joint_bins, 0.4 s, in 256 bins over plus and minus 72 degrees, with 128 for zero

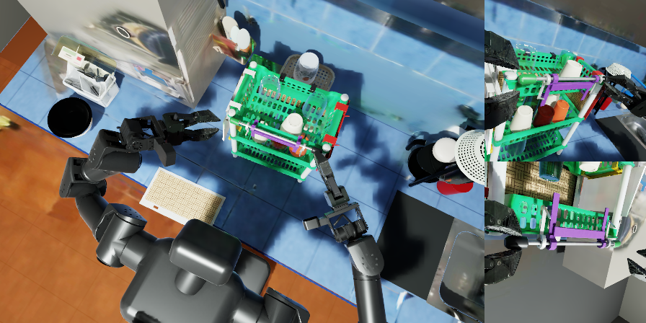R joints -2 -70 5 -121 30 -18 -10, 488 -154 490, 63 76 17, -25 -2 97, 20. L joints -16 53 17 -151 4 37 -67, 421 160 518, 65 -64 -41, -58 -6 -82, 32. Camera 124 -81 1435, 24 12 -96, 46 -89 0

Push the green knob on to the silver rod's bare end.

128 128 128 128 128 128 128 0 128 128 128 128 128 128 128 88
